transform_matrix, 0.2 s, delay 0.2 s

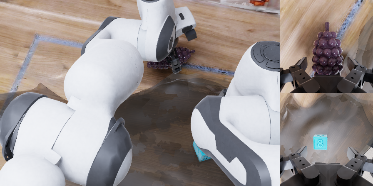R 492 -120 189, 0 0 -100, -87 -49 0, 85. L 762 63 31, 11 -18 -98, -85 -53 0, 85. Camera 107 11 1045, 45 10 -89, 22 -98 0
right matrix: 0.489 -0.872 0.003 0.492 -0.872 -0.489 -0.001 -0.120 0.003 -0.002 -1.000 0.189; gripper: 0.085
left matrix: 0.522 -0.845 0.114 0.762 -0.826 -0.534 -0.179 0.063 0.212 0.000 -0.977 0.031; gripper: 0.085

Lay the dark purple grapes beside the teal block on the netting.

right matrix: 0.491 -0.871 -0.001 0.490 -0.871 -0.491 0.003 -0.119 -0.003 -0.001 -1.000 0.189
left matrix: 0.521 -0.846 0.116 0.763 -0.826 -0.534 -0.182 0.062 0.216 -0.001 -0.976 0.032
